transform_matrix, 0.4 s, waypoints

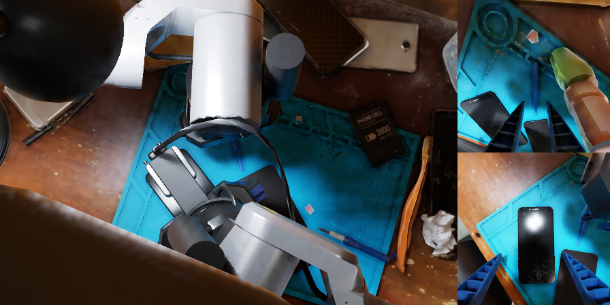R 205 12 59, 18 32 -93, 87 -49 0, 90. L 319 9 35, -1 -2 -100, 63 -78 0, 31. Camera 149 -54 893, 17 7 -98, 38 -92 0
right matrix: 0.460 0.869 0.181 0.205 0.807 -0.495 0.324 0.012 0.371 -0.003 -0.929 0.059; gripper: 0.090
left matrix: 0.778 0.628 -0.014 0.319 0.628 -0.778 -0.015 0.009 -0.020 0.003 -1.000 0.035; gripper: 0.031

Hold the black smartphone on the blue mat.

right matrix: 0.463 0.868 0.179 0.206 0.807 -0.496 0.321 0.010 0.368 -0.004 -0.930 0.058
left matrix: 0.769 0.639 -0.014 0.319 0.639 -0.769 -0.016 0.010 -0.021 0.003 -1.000 0.036; gripper: 0.030
